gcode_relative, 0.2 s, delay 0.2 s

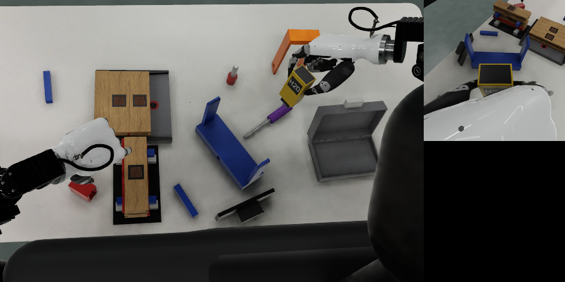R 430 -123 173, -45 62 -65, 81 59 0, 40, tips -36 116 223, -29 171 204, -40 120 159, -60 125 150, -80 130 142. L 287 249 103, -1 -19 -98, 61 -78 14, 69, tips 35 101 226, 27 186 205, 41 123 159, 61 128 151, 82 134 144. Camera 5 181 879, 39 -16 -91, -6 -99 14

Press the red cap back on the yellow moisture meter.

T1 G91 G1 X0.0 Y0.0 Z0.0 A0.0 B0.0 C0.0 S0.0
T2 G91 G1 X-4.1 Y14.3 Z-0.6 A0.1 B-0.2 C4.6 S74.2
